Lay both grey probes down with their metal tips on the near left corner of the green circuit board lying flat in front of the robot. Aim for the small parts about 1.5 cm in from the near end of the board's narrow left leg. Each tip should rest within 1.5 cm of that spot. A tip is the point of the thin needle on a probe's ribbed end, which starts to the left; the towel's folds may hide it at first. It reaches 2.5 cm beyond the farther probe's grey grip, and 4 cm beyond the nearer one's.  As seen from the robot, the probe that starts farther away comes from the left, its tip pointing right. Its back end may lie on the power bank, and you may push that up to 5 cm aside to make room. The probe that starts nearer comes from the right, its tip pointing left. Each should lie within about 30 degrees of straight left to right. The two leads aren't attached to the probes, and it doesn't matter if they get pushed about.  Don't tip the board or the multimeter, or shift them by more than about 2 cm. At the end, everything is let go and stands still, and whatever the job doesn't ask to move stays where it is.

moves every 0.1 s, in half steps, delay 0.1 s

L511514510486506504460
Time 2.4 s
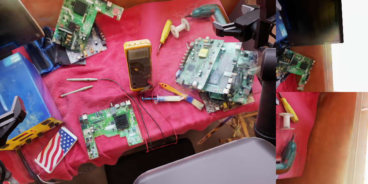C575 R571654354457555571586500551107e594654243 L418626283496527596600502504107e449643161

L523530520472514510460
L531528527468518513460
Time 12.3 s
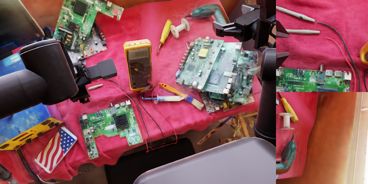C575 R571654354457555571586500551107e594654243 L455683296500600500535500406034e410588246

L488512517
L492522512500504500500
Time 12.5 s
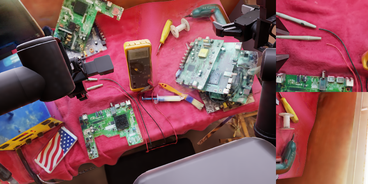C575 R571654354457555571586500551107e594654243 L454684298500600501534501406035e410588247

L493524508
L494522504
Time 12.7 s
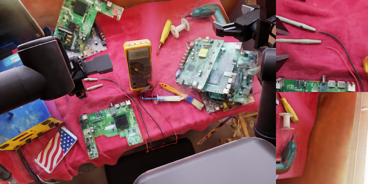C575 R571654354457555571586500551107e594654243 L453686299500600501533501406035e411588247

L496518505500502500500
L497514503
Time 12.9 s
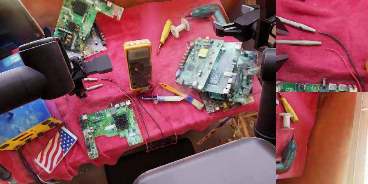C575 R571654354457555571586500551107e594654243 L452688300500600501533501405035e411589248

L497512501
L499512502498502499500
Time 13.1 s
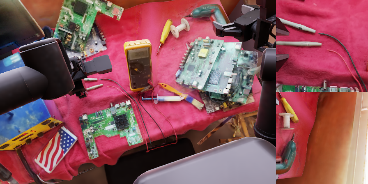C575 R571654354457555571586500551107e594654243 L452689301500600501532501405035e411589248

L499512502
L497512503500504500500
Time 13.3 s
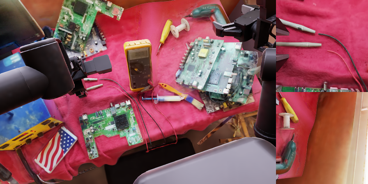C575 R571654354457555571586500551107e594654243 L452690301500600501532501405035e412590248

L498508499
L501504496
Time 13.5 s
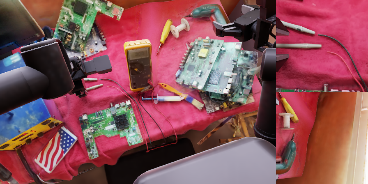C575 R571654354457555571586500551107e594654243 L451691301500600501531501405035e412590248

hold
hold
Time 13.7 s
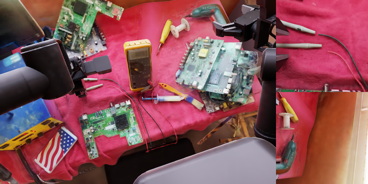C575 R571654354457555571586500551107e594654243 L451691301500600501531501405035e412590248

L501506498498500499493
L501510498498500499493
L501514498500500500495
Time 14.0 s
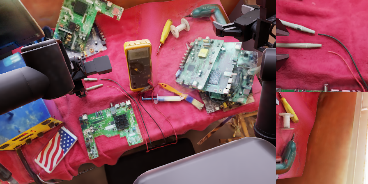C575 R571654354457555571586500551107e594654243 L451691301500600501531501405030e412590248

L501510498
L501510498
